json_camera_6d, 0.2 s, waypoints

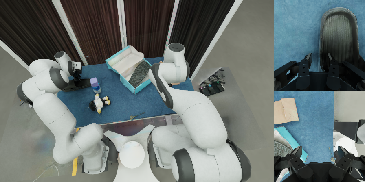R 182 -47 945, 2 46 89, 9 88 -46, 85. L -516 -116 1304, 5 42 91, 12 90 -42, 35. Camera 1133, -1 -47 -88
{"right": {"position": [0.182, -0.047, 0.945], "rotation": [0.995, -0.093, 0.026, 0.095, 0.884, -0.458], "gripper": 0.085}, "left": {"position": [-0.516, -0.116, 1.304], "rotation": [0.991, -0.134, 0.004, 0.123, 0.899, -0.420], "gripper": 0.035}}

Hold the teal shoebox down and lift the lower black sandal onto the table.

{"right": {"position": [0.169, -0.054, 0.962], "rotation": [0.991, -0.125, 0.043, 0.131, 0.877, -0.462], "gripper": 0.085}, "left": {"position": [-0.515, -0.129, 1.277], "rotation": [0.991, -0.132, 0.003, 0.122, 0.899, -0.420], "gripper": 0.035}}
